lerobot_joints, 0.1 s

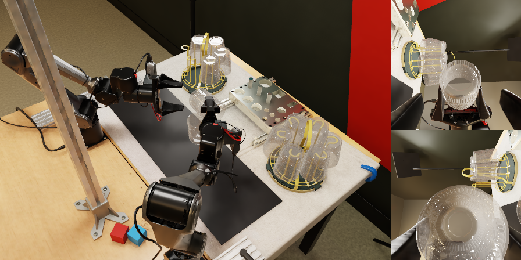R joints 36 70 -19 -45 -18 91, 276 -34 237, 60 80 0, 0 0 -100, 76. L joints -41 52 -11 -36 1 -91, 238 67 237, 72 -69 0, 1 0 100, 89. Camera -220 -611 969, 41 54 -74, 79 -61 0
{"right_j1.pos": 35.6, "right_j2.pos": 69.7, "right_j3.pos": -19.1, "right_j4.pos": -44.9, "right_j5.pos": -18.2, "right_j6.pos": 90.6, "right_grip.pos": 76, "left_j1.pos": -41.5, "left_j2.pos": 52.2, "left_j3.pos": -10.9, "left_j4.pos": -36.3, "left_j5.pos": 1.0, "left_j6.pos": -90.6, "left_grip.pos": 90}

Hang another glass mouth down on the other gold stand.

{"right_j1.pos": 35.7, "right_j2.pos": 69.7, "right_j3.pos": -19.1, "right_j4.pos": -45.1, "right_j5.pos": -18.1, "right_j6.pos": 90.8, "right_grip.pos": 34, "left_j1.pos": -41.7, "left_j2.pos": 54.1, "left_j3.pos": -11.8, "left_j4.pos": -37.4, "left_j5.pos": 0.5, "left_j6.pos": -90.6, "left_grip.pos": 90}
